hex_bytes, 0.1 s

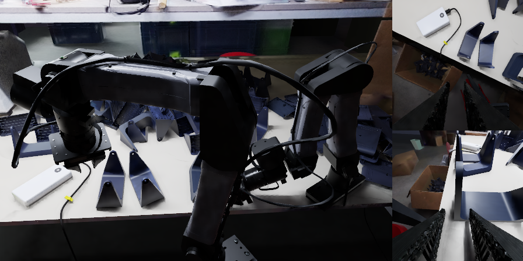R 58 588 540, -89 45 -5, -6 -2 100, 46. L -237 398 447, -19 94 29, 88 3 47, 28. Camera 616, 0 57 82, 100 0 0

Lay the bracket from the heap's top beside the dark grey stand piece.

806801805800800800819800800800800800800B4B
